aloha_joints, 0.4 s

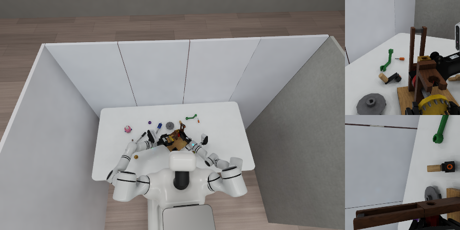R joints 21 111 -152 -48 47 -36 87, 425 -39 78, 75 60 -26, -22 -16 -96, 20. L joints -17 -109 -70 -64 -100 45 271, 369 28 84, 38 -77 -51, -90 -44 0, 55. Camera -120 43 1356, 48 -3 -88, -4 -100 1
[-0.290, -1.908, -1.217, -1.113, -1.752, 0.786, 4.731, 0.89, 0.368, 1.937, -2.653, -0.845, 0.827, -0.628, 1.522, 0.32]

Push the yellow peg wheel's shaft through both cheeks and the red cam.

[-0.322, -1.924, -1.216, -1.090, -1.745, 0.770, 4.719, 0.21, 0.368, 1.936, -2.654, -0.845, 0.827, -0.629, 1.522, 0.12]
